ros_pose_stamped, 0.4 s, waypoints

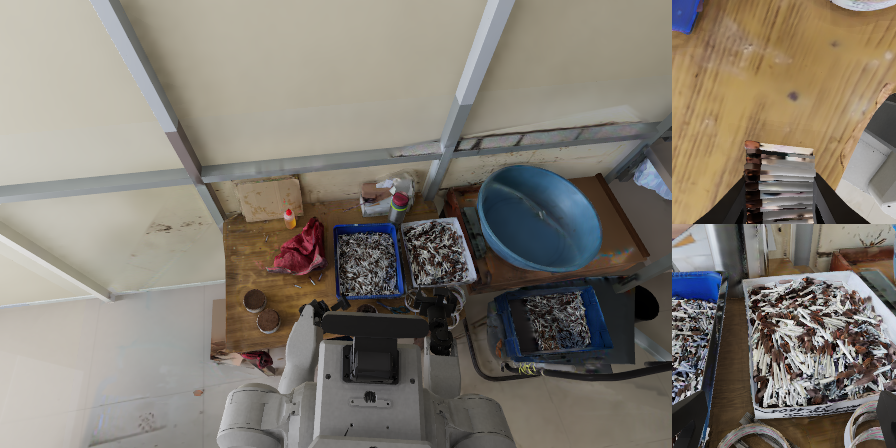R 443 -259 167, 93 -4 -36, -4 -100 2, 89. L 348 101 49, 13 -21 -97, -84 -54 0, 34. Camera -17 54 1432, 49 2 -87, 5 -100 0
right_pose: {position: {x: 0.4425, y: -0.2592, z: 0.1675}, orientation: {x: 0.824, y: -0.008, z: 0.566, w: 0.021}}
right_gripper: {position: 0.0894}
left_pose: {position: {x: 0.3484, y: 0.1008, z: 0.0494}, orientation: {x: 0.869, y: -0.478, z: 0.110, w: 0.063}}
left_gripper: {position: 0.0343}

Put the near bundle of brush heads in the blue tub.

right_pose: {position: {x: 0.4425, y: -0.2576, z: 0.1660}, orientation: {x: 0.824, y: -0.009, z: 0.566, w: 0.021}}
left_pose: {position: {x: 0.4111, y: 0.0630, z: 0.1209}, orientation: {x: 0.739, y: -0.652, z: 0.129, w: 0.111}}
left_gripper: {position: 0.0178}
